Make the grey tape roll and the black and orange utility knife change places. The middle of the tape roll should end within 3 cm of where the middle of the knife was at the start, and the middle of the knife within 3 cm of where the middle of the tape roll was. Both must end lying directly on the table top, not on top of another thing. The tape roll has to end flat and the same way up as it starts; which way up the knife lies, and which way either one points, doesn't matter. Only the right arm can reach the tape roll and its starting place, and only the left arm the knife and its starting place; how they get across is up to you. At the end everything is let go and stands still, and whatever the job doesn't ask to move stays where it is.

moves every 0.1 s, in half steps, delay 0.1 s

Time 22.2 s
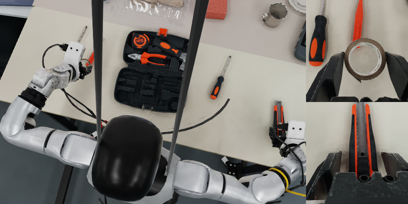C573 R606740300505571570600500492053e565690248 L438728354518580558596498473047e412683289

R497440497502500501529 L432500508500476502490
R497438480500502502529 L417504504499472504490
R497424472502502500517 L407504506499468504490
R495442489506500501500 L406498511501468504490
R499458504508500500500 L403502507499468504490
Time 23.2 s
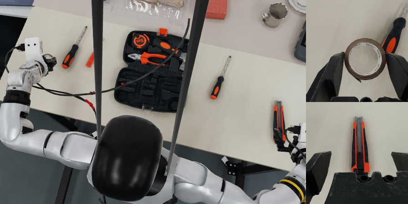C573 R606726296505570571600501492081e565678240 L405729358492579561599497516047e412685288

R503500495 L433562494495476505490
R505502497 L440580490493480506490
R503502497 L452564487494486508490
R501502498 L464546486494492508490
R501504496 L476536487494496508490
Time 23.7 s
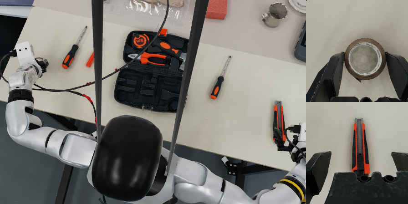C573 R606726296505570571600501492081e565678240 L397740359486579560596497527047e415689291

L485528487495498505490
L486520487495498505490
L485510487496500507516
L486508487495500505516
L487506489495500505512
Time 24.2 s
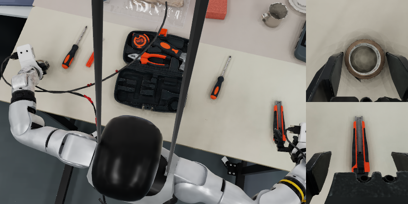C573 R606726296505570571600501492081e565678240 L397743359486579560596497527060e415691291

L487506489495500505500
L486506487495498505500
L491504490
L495502495
L500468498
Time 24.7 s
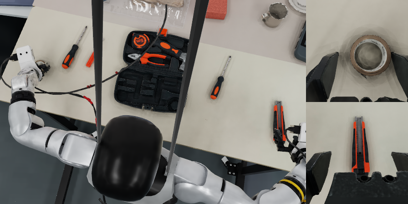C573 R606726296505570571600501492081e565678240 L396744357484580558596499527061e415690290

L499442496
L505434497
L513442495501502496520
L512454489501500496520
L512464489501500496511
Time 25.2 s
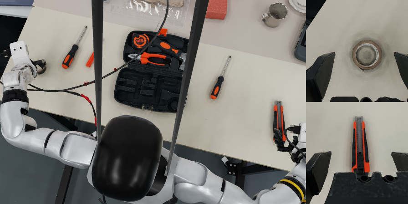C573 R606726296505570571600501492081e565678240 L395732355483580557596502527080e412684288

L511466495
L507470496
L506474499
L506476499
L505478497
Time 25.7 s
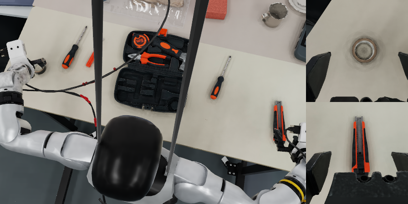C573 R606726296505570571600501492081e565678240 L396727354483580558596501527080e411681286

L503478495
L504480499
L502486500
L502492501
L502496500
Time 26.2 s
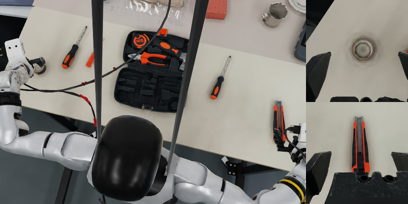C573 R606726296505570571600501492081e565678240 L396725353484580558596500527080e411680285

hold
L502496501
hold
hold
hold
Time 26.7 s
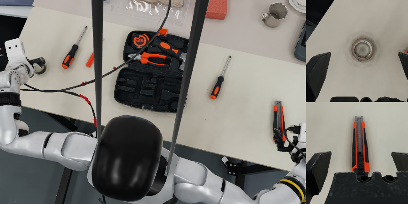C573 R606726296505570571600501492081e565678240 L397724353484580558596500527080e411680284

hold
hold
hold
hold
hold
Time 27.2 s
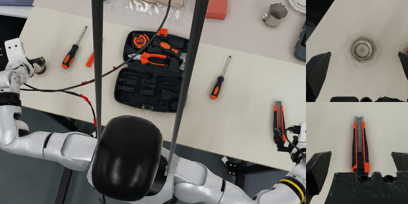C573 R606726296505570571600501492081e565678240 L397724353484580558596500527080e411680284

hold
hold
hold
hold
hold
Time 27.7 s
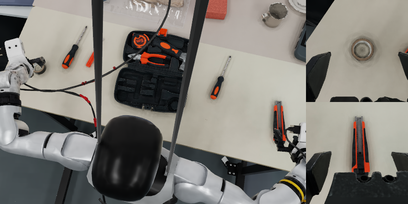C573 R606726296505570571600501492081e565678240 L397724353484580558596500527080e411680284

hold
hold
hold
hold
hold
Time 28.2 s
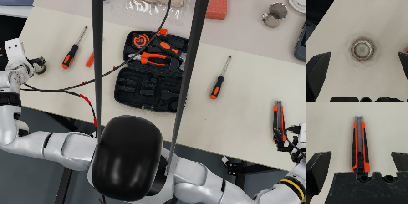C573 R606726296505570571600501492081e565678240 L397724353484580558596500527080e411680284

done
